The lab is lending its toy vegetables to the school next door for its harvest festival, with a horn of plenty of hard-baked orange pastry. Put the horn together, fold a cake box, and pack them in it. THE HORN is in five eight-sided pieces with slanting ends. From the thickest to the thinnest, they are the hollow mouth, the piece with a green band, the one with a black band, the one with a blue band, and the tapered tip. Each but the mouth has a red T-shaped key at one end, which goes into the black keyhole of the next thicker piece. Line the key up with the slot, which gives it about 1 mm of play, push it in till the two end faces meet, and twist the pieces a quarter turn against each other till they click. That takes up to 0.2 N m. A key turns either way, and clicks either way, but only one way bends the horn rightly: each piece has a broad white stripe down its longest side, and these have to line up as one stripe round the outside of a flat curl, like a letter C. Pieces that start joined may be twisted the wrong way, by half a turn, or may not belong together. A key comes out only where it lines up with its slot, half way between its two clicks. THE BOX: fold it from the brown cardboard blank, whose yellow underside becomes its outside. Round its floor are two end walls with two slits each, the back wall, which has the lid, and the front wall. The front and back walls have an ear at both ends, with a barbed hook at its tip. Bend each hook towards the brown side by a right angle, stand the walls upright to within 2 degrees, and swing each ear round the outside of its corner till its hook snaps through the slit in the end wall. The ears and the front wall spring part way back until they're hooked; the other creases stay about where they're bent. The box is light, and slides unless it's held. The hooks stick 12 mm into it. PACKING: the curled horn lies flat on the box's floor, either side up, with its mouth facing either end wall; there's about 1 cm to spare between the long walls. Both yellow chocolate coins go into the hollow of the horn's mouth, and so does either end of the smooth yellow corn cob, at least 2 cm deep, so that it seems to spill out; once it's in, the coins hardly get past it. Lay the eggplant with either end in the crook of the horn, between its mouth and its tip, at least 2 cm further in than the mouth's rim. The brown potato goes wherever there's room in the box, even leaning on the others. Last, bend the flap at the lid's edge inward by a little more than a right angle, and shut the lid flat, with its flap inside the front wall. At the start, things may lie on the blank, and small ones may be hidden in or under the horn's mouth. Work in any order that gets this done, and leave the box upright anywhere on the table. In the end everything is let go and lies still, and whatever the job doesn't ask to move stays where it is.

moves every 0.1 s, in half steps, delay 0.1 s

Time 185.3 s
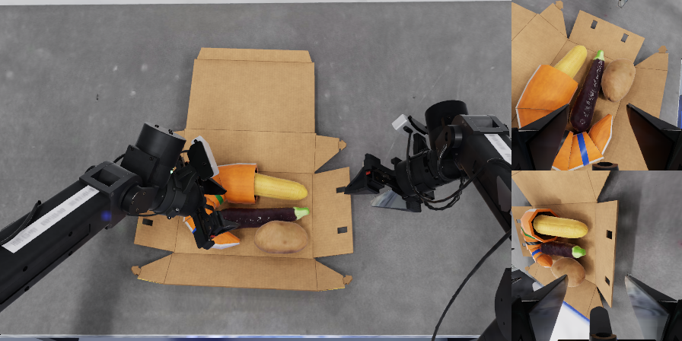C563 R543692332434575503575566495064 L488689328565575512535484408067

L451488510467472498500
L451496510465472499500
L451500510465472499500
L449506508467472498500
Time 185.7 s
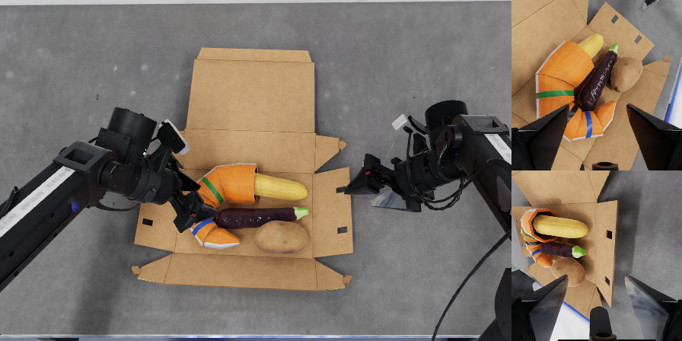C563 R543692332434575503575566495064 L477688330564577508553464423067

L451508508467472498500
L451508510467472498500
L451508510467472500500
L451510510467472500500
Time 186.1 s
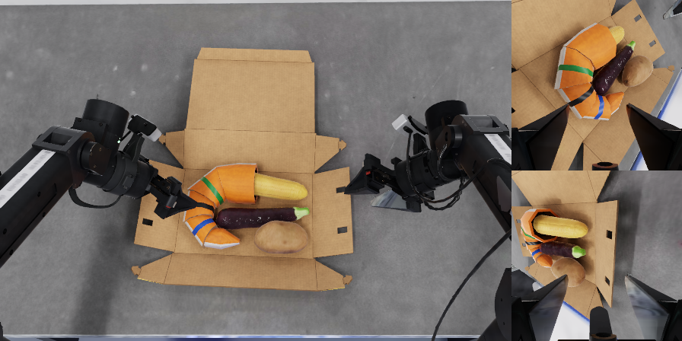C563 R543692332434575503575566495064 L467690333563577504565450442067

L451512510467472498500
L451512508467472498500
L451510508467472498500
L472504504477482498500
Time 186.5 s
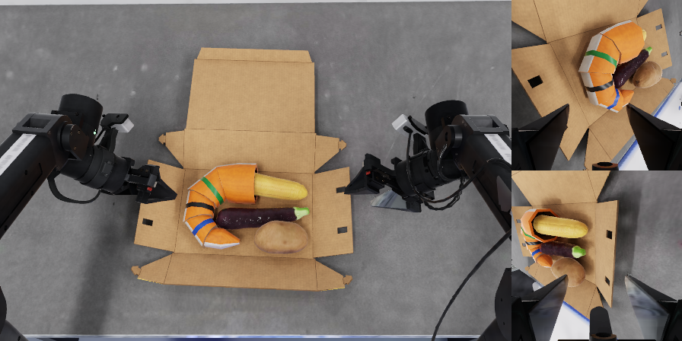C563 R543692332434575503575566495064 L457693335563578500573441466067

L474504503480484500500
L474502503480484500500
L468506504480482500500
L482504500485490499500
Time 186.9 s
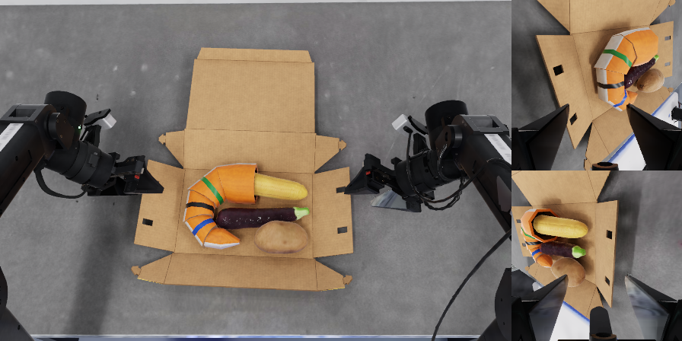C563 R543692332434575503575566495064 L452694336563577498576438480067

L488502500487492498500
L488500500489492498500
L484500501488490500500
L486500501488490500500
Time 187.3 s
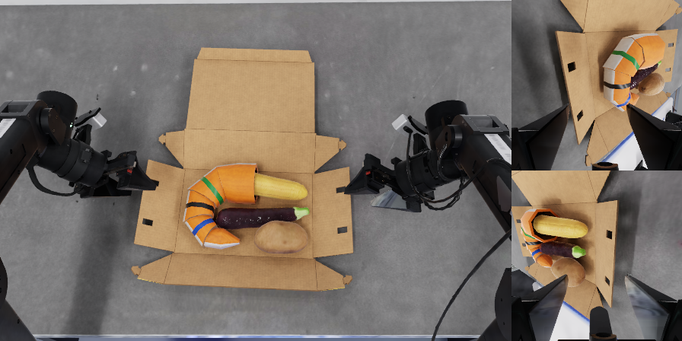C563 R543692332434575503575566495064 L449695337564577497576436488067

L486502501488492500500
L486502501488492500500
L487502498490494500500
L493500497494496501500
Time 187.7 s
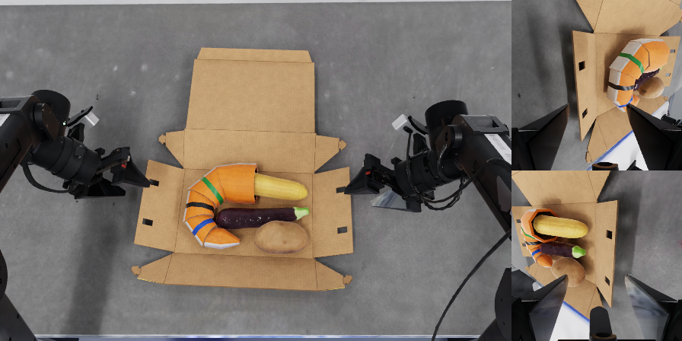C563 R543692332434575503575566495064 L447695337564576496576436495067

L499498496
hold
hold
hold
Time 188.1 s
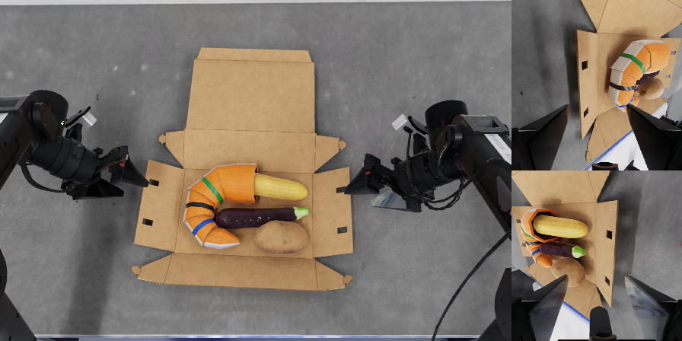C563 R543692332434575503575566495064 L446695337564576495576436497067

hold
hold
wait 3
R484522501 L515520503502500500500
R466542503 L532538506
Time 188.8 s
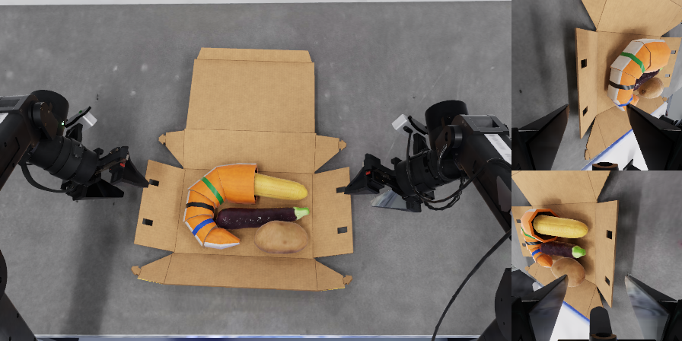C563 R543693332434575503575566495064 L447695337564577495577436497067

R456554505 L542550506504500497500
R457554511 L542550506
R474534511 L525530505
R489514508 L511512506
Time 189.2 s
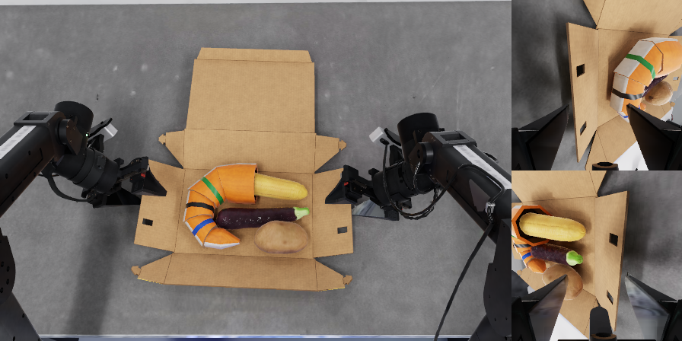C563 R536702332434575501575566495064 L453703336564577495577436496067

R501500506504502499460 L503502505502498498460
R503500504504502497460 L502502502500500498460
R503500504502502498460 L504500499499500496460
R493492504503500504467 L510496500500500492466
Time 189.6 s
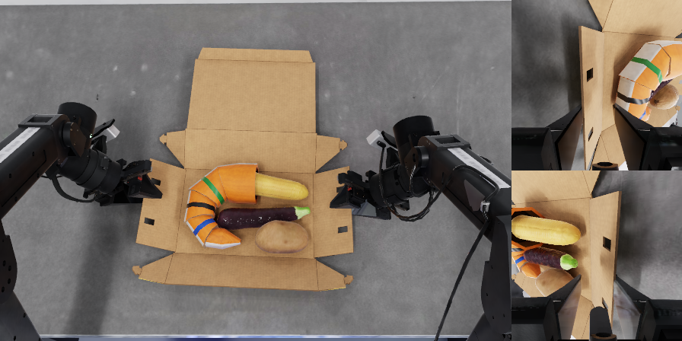C563 R536704332436577502577564494027 L453705337562578496578438497029

R490490502503500505479 L512494500500502492478
R492492502 L510494500501502494494
R502502502
hold
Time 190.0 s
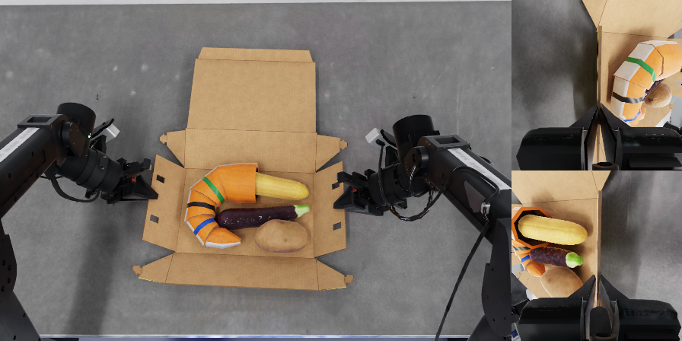C563 R535702332434575503575566496002 L454704337565576496576435497003

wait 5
R496498501498500482498 L506498499501500516499
R490494502500500467498 L512494498500500533499
R486492501498500458498 L516492499503498544499
R484492501497500456498 L516492497503498544499
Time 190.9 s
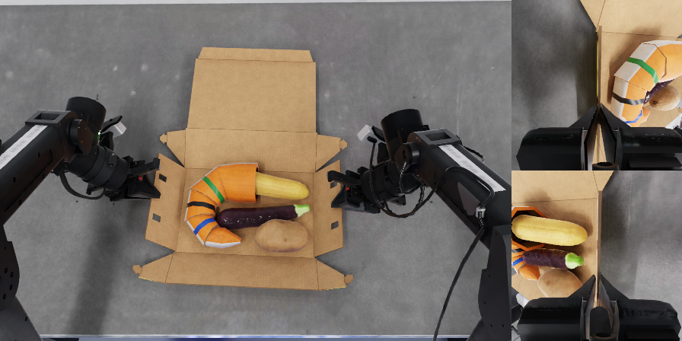C563 R533701333447585502585553495002 L456703337552586497585448496003

R484494501497500456498 L516494497502498542499
R484496501498500458498 L516496497500498543499
R484498501498500458498 L516498497501498545499
R482498502498500458498 L516498497501498545499
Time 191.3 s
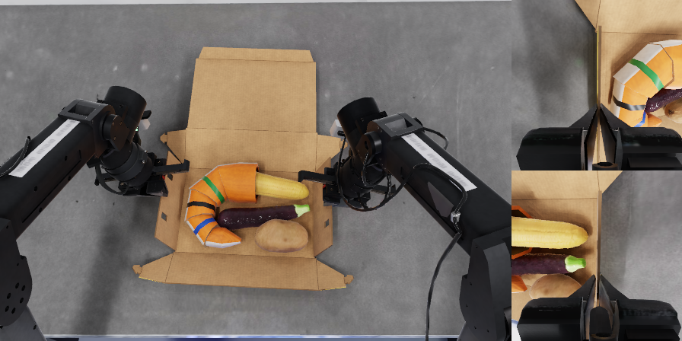C563 R530699333473596501596527495002 L459701337526597499596474495003

R482500502498500458498 L514500497500498543499
R482502502498498458498 L514502497502498542499
R493504493499498474498 L509504486501496526499
R501506484500496488498 L503506475500496512499
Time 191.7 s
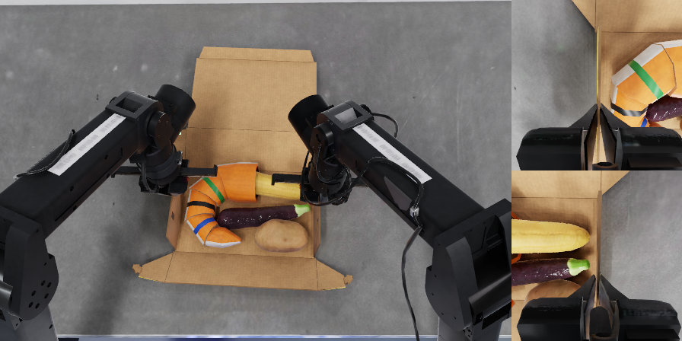C563 R526699333498600501600502495002 L462700337501600502600499494003

R507508474498494498498 L503508463496494503499
R509508465496494499498 L505508454494494501499
R509506474495494497498 L503506465494494499499
R509506474495494497498 L503506465494494499499
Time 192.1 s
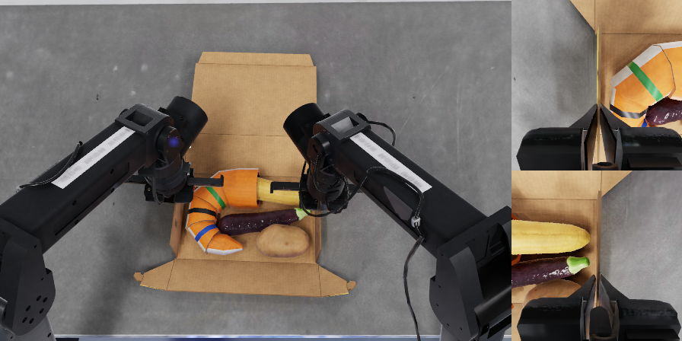C563 R527699330498600502600503496002 L462700334500600504600500496003

R509506474493494497498 L503506465494494499499
R511506471493494497498 L505506462492494500499
R509506476493496497498 L502506469492496500499
R507506476493496497498 L502506469491496498499
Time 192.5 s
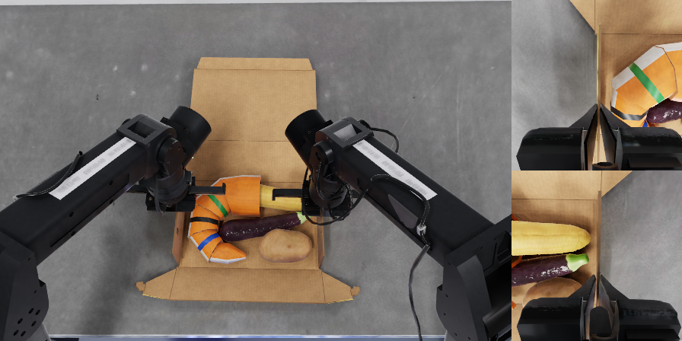C563 R528699327498600502600502498002 L463700330500600505600500498003

R507506476494496499498 L502506469491496498499
R509506474494494499498 L502506469491496498499
R507506476493494497498 L502506469492496500499
R506506480493496497498 L501506475492496500499
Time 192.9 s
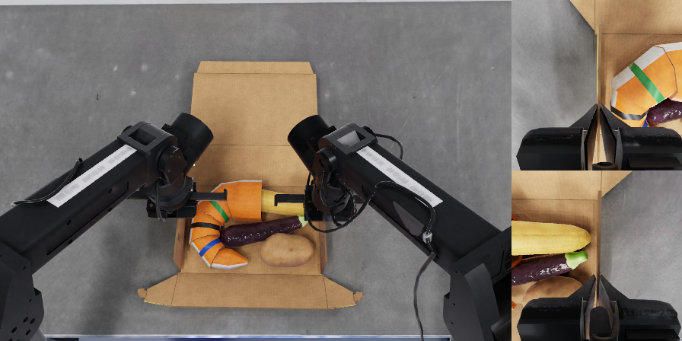C563 R528699325497600503600503498002 L464700327500600505600500498003

R505506485493496497498 L500506480492496500499
R505506487493496497498 L498506482491496498499
R505506487493496497498 L499506484491496498499
R505506487493496497498 L499506484491498498499
R504506487493496497498 L499504484491498498499
R504504487494498499498 L499506484491498498499
R504504489494498499498 L499506484491498498499
R504504489494498499514 L499504484491498498514
R504504489494498499512 L499504486491498498513
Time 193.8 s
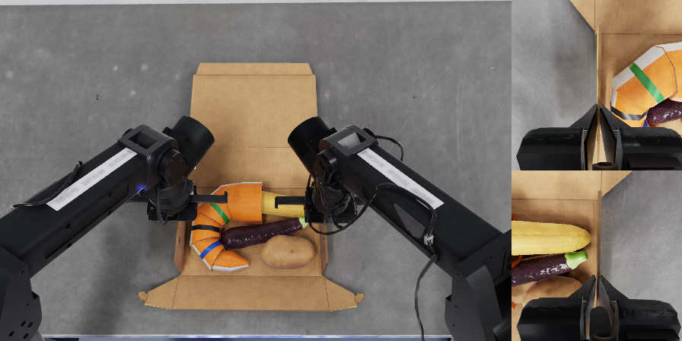C563 R529699324498600502600502499004 L464700325500600503600500499005

R503502493496498499509 L496504491494498499509
R502496510 L490498512505496505500
R500496512506500499500 L491496514507496505500
R502498508 L492496512507498503500
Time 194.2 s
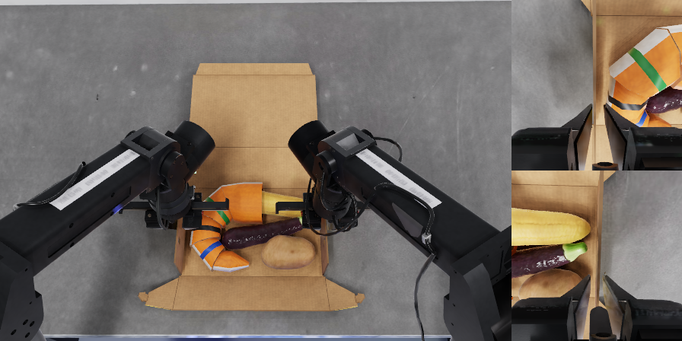C563 R529700322498600497600502500013 L465701322502600498600498499014

R502498508 L496496509
R501498504 L499498504
R501470506502500502500 L497472505
R502444508503498504500 L497444507502504498500
